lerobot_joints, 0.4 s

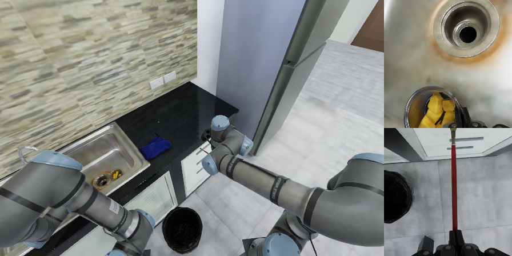R joints -53 -89 -116 -65 86 4, 452 -157 53, 5 -5 -100, 54 -84 7, 5. L joints -25 -115 -127 -14 76 98, 397 692 -138, 31 10 -95, -53 -81 -26, 6. Camera -53 5 872, 68 -3 -73, -8 -100 -3
{"right_j1.pos": -53.1, "right_j2.pos": -88.9, "right_j3.pos": -115.9, "right_j4.pos": -64.7, "right_j5.pos": 85.7, "right_j6.pos": 3.5, "right_grip.pos": 5, "left_j1.pos": -24.6, "left_j2.pos": -115.5, "left_j3.pos": -127.5, "left_j4.pos": -13.9, "left_j5.pos": 76.0, "left_j6.pos": 98.1, "left_grip.pos": 7}

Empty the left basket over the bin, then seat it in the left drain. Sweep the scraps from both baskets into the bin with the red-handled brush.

{"right_j1.pos": -58.7, "right_j2.pos": -111.5, "right_j3.pos": -108.5, "right_j4.pos": -73.4, "right_j5.pos": 99.3, "right_j6.pos": -21.1, "right_grip.pos": 0, "left_j1.pos": -24.6, "left_j2.pos": -115.5, "left_j3.pos": -127.5, "left_j4.pos": -13.9, "left_j5.pos": 76.0, "left_j6.pos": 98.1, "left_grip.pos": 0}
